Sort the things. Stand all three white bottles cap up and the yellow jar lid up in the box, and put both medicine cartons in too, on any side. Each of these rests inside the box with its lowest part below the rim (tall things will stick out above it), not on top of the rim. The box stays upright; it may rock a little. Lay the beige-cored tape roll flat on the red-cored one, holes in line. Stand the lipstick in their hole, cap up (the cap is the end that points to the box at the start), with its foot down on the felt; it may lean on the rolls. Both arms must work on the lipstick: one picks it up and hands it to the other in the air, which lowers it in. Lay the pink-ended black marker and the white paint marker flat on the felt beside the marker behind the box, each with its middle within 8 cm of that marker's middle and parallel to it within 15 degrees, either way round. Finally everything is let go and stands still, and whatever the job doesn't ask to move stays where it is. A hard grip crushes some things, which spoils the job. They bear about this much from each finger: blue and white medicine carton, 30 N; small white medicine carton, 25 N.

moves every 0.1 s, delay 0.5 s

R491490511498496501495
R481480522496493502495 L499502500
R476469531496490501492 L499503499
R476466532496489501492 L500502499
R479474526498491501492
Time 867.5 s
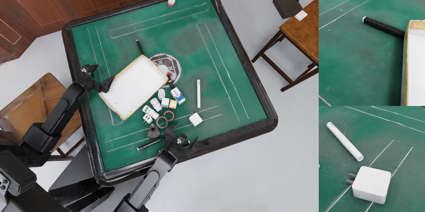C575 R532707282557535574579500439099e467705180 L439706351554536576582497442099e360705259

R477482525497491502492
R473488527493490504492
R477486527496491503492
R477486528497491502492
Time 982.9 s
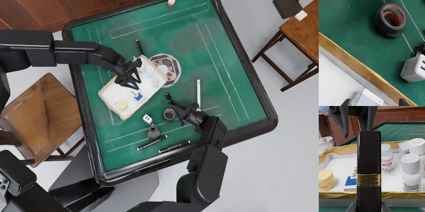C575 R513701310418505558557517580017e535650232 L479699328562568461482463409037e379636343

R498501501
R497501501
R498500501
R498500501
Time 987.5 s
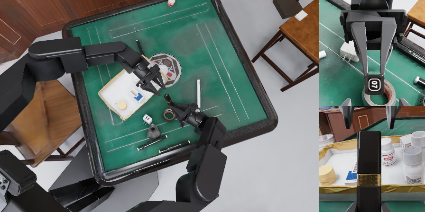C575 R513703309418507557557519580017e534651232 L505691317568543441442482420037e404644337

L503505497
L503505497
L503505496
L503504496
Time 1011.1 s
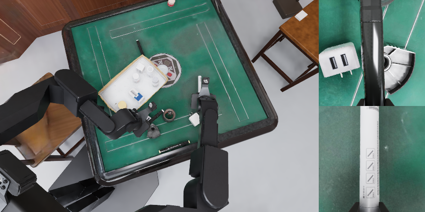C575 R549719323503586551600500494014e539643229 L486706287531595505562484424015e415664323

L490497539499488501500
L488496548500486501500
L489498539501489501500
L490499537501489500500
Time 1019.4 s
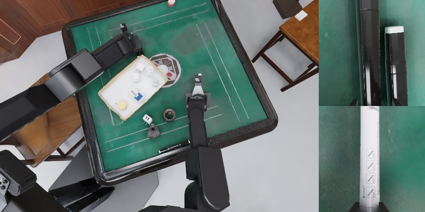C575 R547714324528581552596472492014e539643229 L470725389518594530593473526026e410662326

R480493510501496490500e493505511 L510484491502506493505
R481498507501497494500 L509490489501505494500
R483500505500497491500 L512486490501505493500
R480500506499496490500 L519480488501507491500
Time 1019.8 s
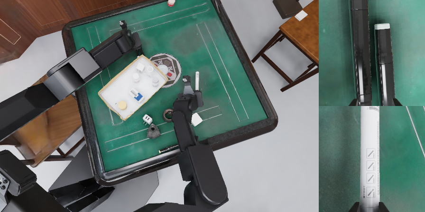C575 R543711325545571554587451492014e537644232 L472718389521593530592471525028e409662327

R480499507499496493500 L513483492501505493500
R482497508500497492500 L515486490501504493500
R486494508500498489500 L520488484501506492500
R484495510499497489500 L525487480501507491500
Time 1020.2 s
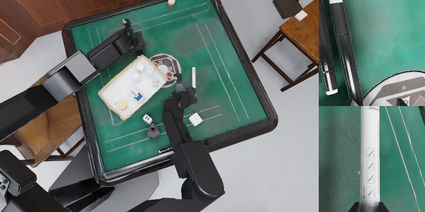C575 R540707327556561557577437493014e535645235 L480711384534590529590461517033e406664326

R487494510500497492500 L521490482500505493500
R487493510500498489500 L523492484501505494500
R486490510499499483500 L526494485502505493500
R486495511499498489500 L518499486500503496500e510507490
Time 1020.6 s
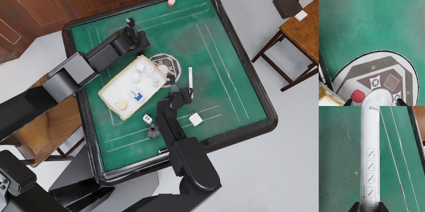C575 R536707327562554556568427494014e533646239 L487704380545585527587451510033e406666325

R485494512500498488500 L506503491
R490490509499500482500 L498505499
R486492511498500481500 L496504501
R480490514499499481500e477505522 L496504501
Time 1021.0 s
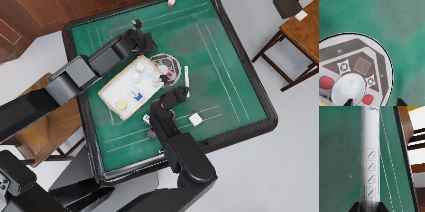C575 R532705328569544557556417496014e530646244 L497699374556579525581442502033e408667323

R482492513499500480500e478510518 L496503502
R487498507499503482500 L497502501
R490503504499502490500 L498500502
R490500506499500490500 L498500502
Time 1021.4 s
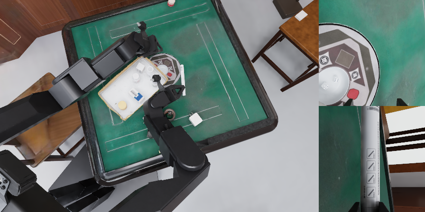C575 R527703330577531556539408498014e524646252 L501698371559577524580440501033e411668321

R492495506500501488500e490513502 L498501502
R490496508500501488500e490516500 L498500502
R494501503501503496500 L498500502
R494495506501501495500 L498500502
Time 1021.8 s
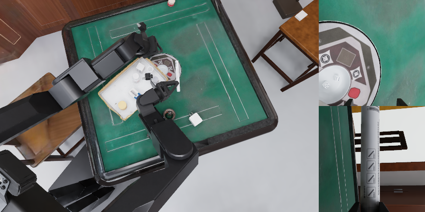C575 R520700333583511555514401499014e516649258 L501699371558578523580440501033e411669321

R495491507501501494500 L498501502
R493490508502501493500e497519491 L498500502
R493494504502503495500e496525488
R497504499500504500500
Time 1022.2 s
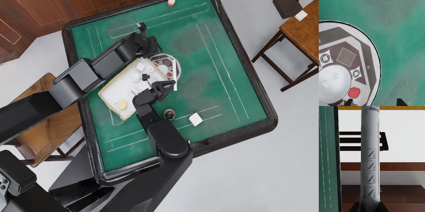C575 R518699334584501554501400500014e514652259 L501699371559578523580440501033e411669321

R500501502
R500496505
R500495505
R499495505
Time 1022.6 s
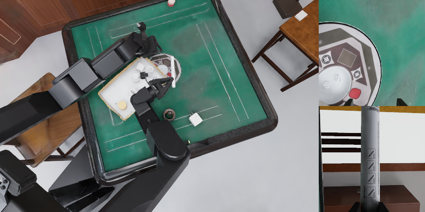C575 R516696335584490553489401499014e513656257 L501699371558578523580440501033e411669321

R499495505
R498496504
R499497503
hold
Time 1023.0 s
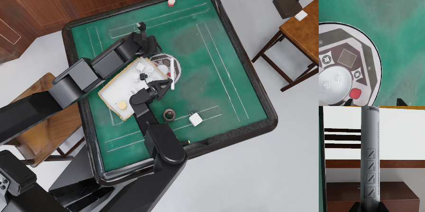C575 R516697334585491552490401499014e512660255 L501699371558578523580440501033e411669321

hold
hold
hold
hold
L502492488
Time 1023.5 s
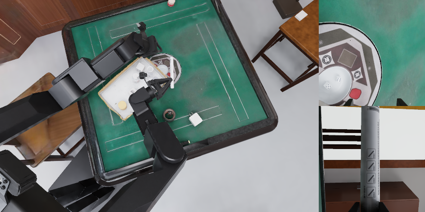C575 R515696335585490552489401499014e511660256 L500699371558578523580440501033e411669321

L504484476500501501500
L510471463502503499500
L513464458503503498500
L517458456503503496500
L519456457503504496500
L522465462502505496500
L520476471502504496500
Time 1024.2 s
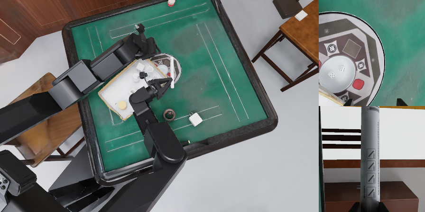C575 R515696336585490552489401498014e512660256 L499697366555580523582442504033e411670320

L515484481501502497500
L513492487
L513498490
L512502492500502499500
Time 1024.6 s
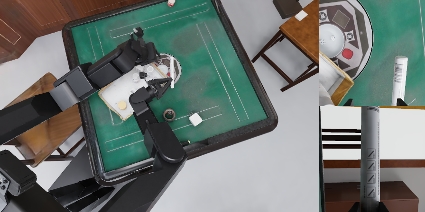C575 R515696336585490552489401498014e511660256 L500685353555580524582442503033e412670319

L512502493499501500500
L509502493
L510501493
L512501493
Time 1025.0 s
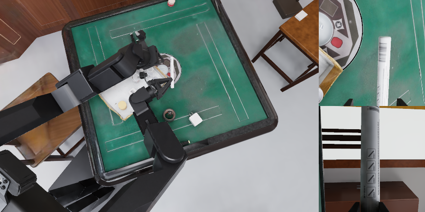C575 R515696336585490552489401498014e511660256 L502682349557578525580441502033e414670318

L513504492
L511503492
L508502492
L507501492
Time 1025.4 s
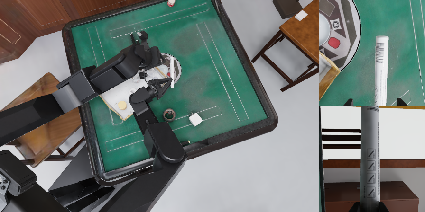C575 R515696336585490552489401498014e511660256 L504683349557578525581441501033e415670317

L507500492
L507500492
L505500493
L503500496
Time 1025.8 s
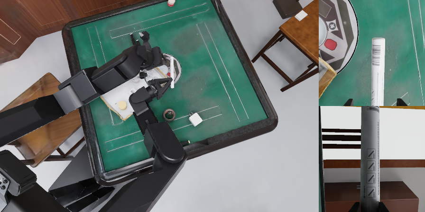C575 R515696336585490552489401498014e511660256 L506684349557578525580441501033e416670316

L501501498
hold
hold
hold
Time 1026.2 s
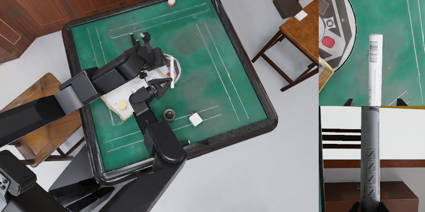C575 R515696336585490552489401498014e511660256 L507684348558578524580440501033e417670316

hold
L507509501500501500500
L513517502
L509518499
L508514501498501501500
L509508507
L509506508500499500500
L508503505
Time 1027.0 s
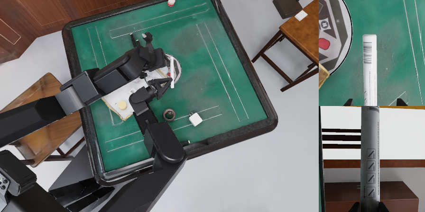C575 R515696336585490552489401498014e511660256 L509685348559577525580440499033e418671315

L507501503
L506499505e501493506
L504498505e499493507
L500497509503500500500
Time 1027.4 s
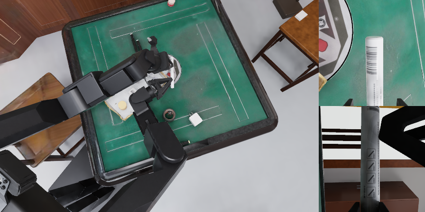C575 R515696336585490552489401498014e511660256 L513692349558578523581441499033e421672312

L499499509
L498502507
L497501506501499501495
L497498507501499501495e497495507
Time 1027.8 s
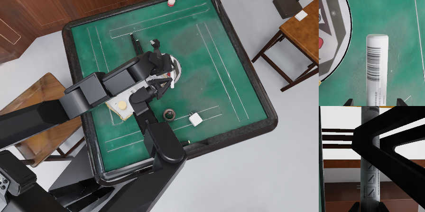C575 R515696336585490552489401498014e511660256 L516696347558578521580440501033e422671311

L497497507501499500492
L496497508501500501492
L494496511502499501492
L494495512502498500492
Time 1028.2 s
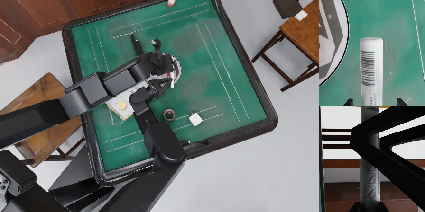C575 R515696336585490552489401498014e511660256 L516696348559578522580440499033e423671312

L496495510502499500492
L498495506501500500493
L498497505501499500494
R501501498 L499497505501499500495
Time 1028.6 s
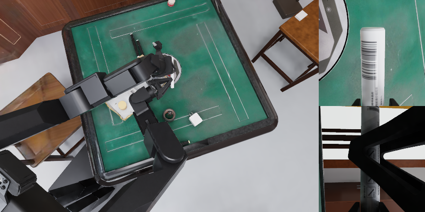C575 R515696336585490552489401498014e511660256 L517697346559578521580440500021e423671312

R501502498 L499498503501499500495
R501502498 L499498503501500500506
R501502498 L499498503
R501501499 L499499503
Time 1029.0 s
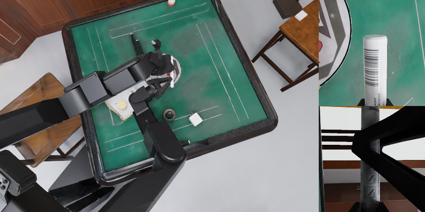C575 R515696336585490552489401498014e511659256 L516697348558578522580441499014e422670313

L498500503
L499499503
L499500503
L499499502
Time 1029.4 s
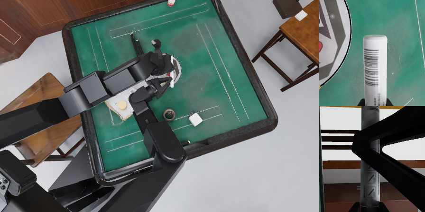C575 R515695336585490552489401498014e511659256 L516697348558578522581441499014e422670313

L499499502
L499499502
L499500502
L499500502
L499500502
L499499502
L499499502
R500501499500500500516 L499500502
R500501499500500500516 L499500502
R499501500499499499511
L506502489
L507503488
L506503489
L505502490
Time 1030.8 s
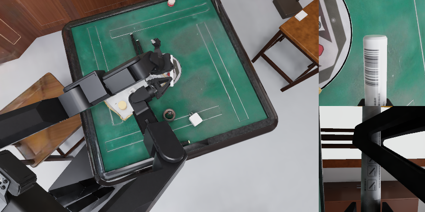C575 R515695336585490551489401498023e511659256 L515696350558578524581441499014e422670313

R494504495 L504501493
R488508489499499501500 L502501497
R487511483499501503500 L501501498
R487505482
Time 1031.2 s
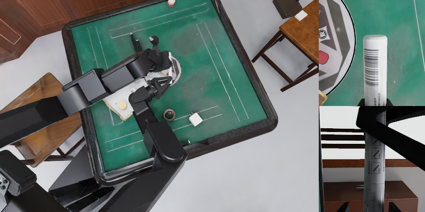C575 R515695336585490552489401498029e511660256 L514696352557578525581441499014e421669314

R491499483501501503500 L488500509499498501500
R494491485e504519474 L476499519500497503500
R498489487 L472497526501496504500e481493519
R501486482501500503500 L466498533502494505500e478492521
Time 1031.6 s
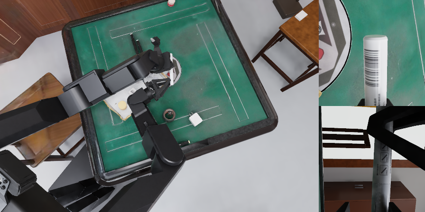C575 R512697334585489552487401500029e511664252 L515695350558578524580441499014e422669314

R503480479e511511470 L466497534502494505500
R504477475503500502500e511513466 L468491534502495504500
R501488483502500503500 L479492525502497502500
R498484489503499501500 L477496526502496503500
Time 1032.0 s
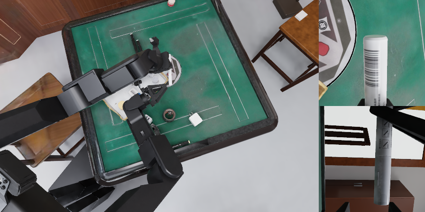C575 R509698327585490552488401501029e512673242 L512696351556580522582442502014e420669315

R499479489e500509482 L472500526500495504500
R501475486503499500500e500512477 L464500534501493506500
R501487487503501503500 L471499529501494504500
R500491494 L473501527501495504500
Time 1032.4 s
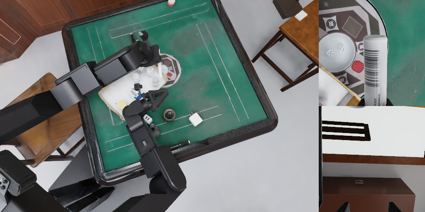C575 R510693319585492552490401502029e515678232 L500697361548584525585449508014e413667321

R501493499e491512490 L471503527500495505500
R501494499e487516488 L463504535501494506500
R500500497501501503500 L460505538501493506500
R494495502 L461508535500493506500
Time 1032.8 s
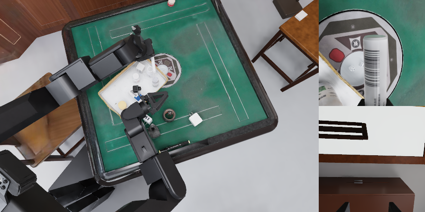C575 R509687315585491552489401501029e515681226 L493698367544586526587452512014e409665324

R495492504e484514495 L463509532499493506500
R498496502e480518491 L464510532500493506500
R500504496500502504500 L463510533500493506500e490496506
R502504498 L462512532499492505500
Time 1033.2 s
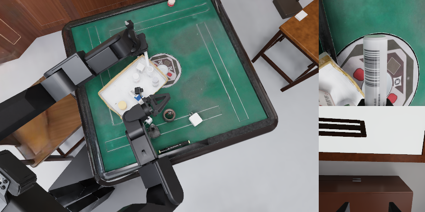C575 R512687313586491551488401501029e513684222 L484700375538589527589457517014e405663328

R504499500e484514490 L474509521498493502500
R504499500e480517489 L477512518499495503500
R500504497 L480513519500496504500
R497501501 L478515518499494504500
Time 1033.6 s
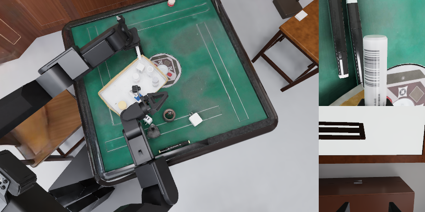C575 R509685315585490552490401498029e509687221 L473704385529591529590464523014e401661330

R500498501 L482514514499495503500
R500498501e482512493 L488511510499497501500
R501498500e480513493 L492508508
R499505498 L495505507499498501500
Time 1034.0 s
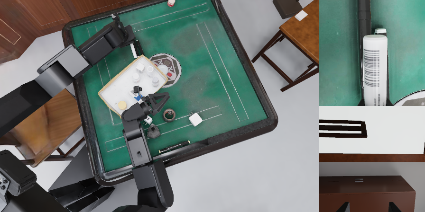C575 R510685314586491551490400499029e505691218 L466710391524593529590468528014e400661331

R500502499 L497502505
R502500500 L500501503
R502500500e488508495 L501503502
R503500499e487508495 L500505501
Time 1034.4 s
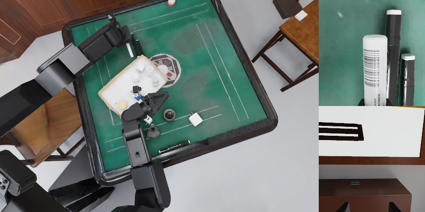C575 R510685315585491551490400499029e503693217 L459717395519594529590472532014e400660331

R500503498 L499506500
R497499501 L500503500
R499498501 L499502499
R499498501
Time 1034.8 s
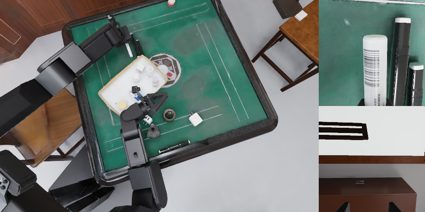C575 R510685315585491552489401499029e500694217 L458719396517594529590473533014e401659331

hold
hold
hold
hold
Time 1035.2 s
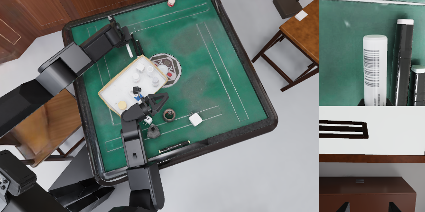C575 R510686314585492552490400500029e498696216 L458720396518594529590473534014e402660331

hold
hold
L504506499498500499500
L508511497496501498500
